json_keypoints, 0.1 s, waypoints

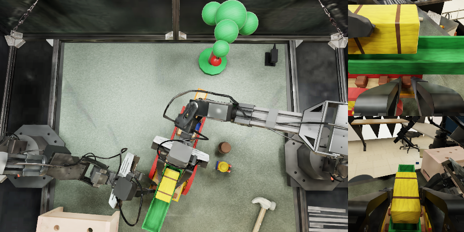R -66 13 176, -88 32 -35, 33 94 2, 41. L -89 63 103, -30 -82 -49, -94 34 -1, 11. Camera 14 -3 861, 15 1 -99, 1 -100 0
{"right": {"points": [40.2, -25.7, 218.0, -75.8, -16.1, 176.0, -55.4, 41.3, 177.0]}, "left": {"points": [-53.1, 161.5, 161.9, -103.3, 68.7, 102.6, -74.0, 58.0, 102.8]}}

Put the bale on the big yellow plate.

{"right": {"points": [39.4, -27.5, 210.8, -69.1, 2.2, 167.9, -62.2, 21.0, 168.0]}, "left": {"points": [-52.3, 162.3, 160.7, -97.7, 67.4, 102.2, -78.9, 60.4, 102.4]}}
